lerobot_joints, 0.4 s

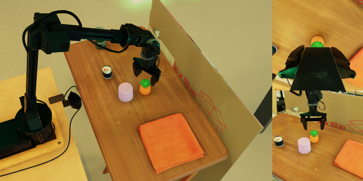R joints 2 16 8 0 65 -27, 350 14 71, 0 0 -100, 49 -87 0, 51. Camera 87 -500 746, 25 56 -79, 91 -40 0
{"j1.pos": 2.1, "j2.pos": 16.1, "j3.pos": 7.7, "j4.pos": -0.4, "j5.pos": 65.1, "j6.pos": -27.4, "grip.pos": 99}

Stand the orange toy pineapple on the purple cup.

{"j1.pos": 2.2, "j2.pos": 19.0, "j3.pos": 11.2, "j4.pos": -0.8, "j5.pos": 58.8, "j6.pos": -27.6, "grip.pos": 100}
